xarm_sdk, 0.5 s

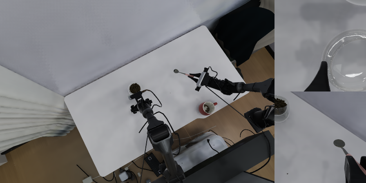R 413 -84 219, 76 42 -49, 58 -78 23, 11. L 421 263 75, 16 -2 -99, -6 -100 1, 74. Camera 273 373 1335, 19 -11 -98, -49 -87 0
right.set_servo_cartesian([412.7, -84.4, 218.8, 154.4, -57.2, 58.7])
right.set_gripper_position(89)
left.set_servo_cartesian([421.0, 263.3, 75.0, 179.4, -9.4, -3.4])
left.set_gripper_position(631)

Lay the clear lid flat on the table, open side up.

right.set_servo_cartesian([412.9, -84.4, 218.8, 154.4, -57.2, 58.6])
right.set_gripper_position(0)
left.set_servo_cartesian([428.8, 194.1, 84.3, 179.4, -10.6, -15.7])
left.set_gripper_position(495)
